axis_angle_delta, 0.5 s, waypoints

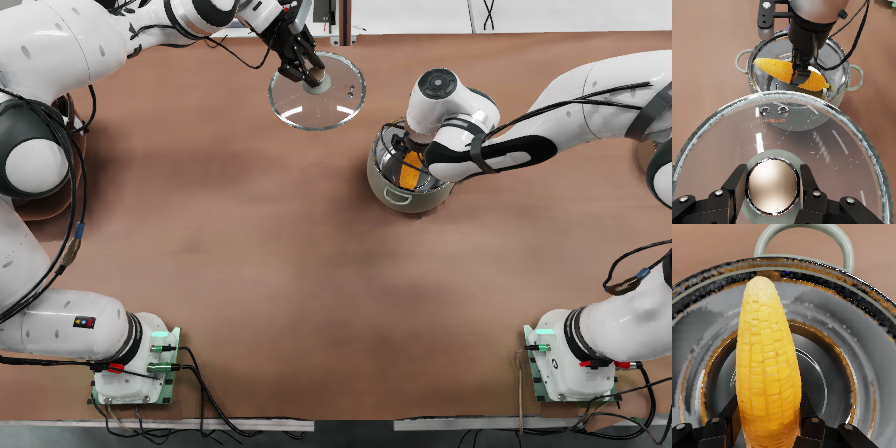R 469 -178 105, 16 -5 -99, -26 -97 0, 48. L 562 77 322, -14 -56 -82, -97 25 0, 46. Camera -96 20 1060, 36 2 -93, 0 -100 -2

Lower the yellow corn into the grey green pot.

right position: -0.6 -0.2 -0.6; rotation: 0.26 0.95 0.19 2.5; gripper: 7.2
left position: 0.0 0.0 0.0; gripper: 0.6
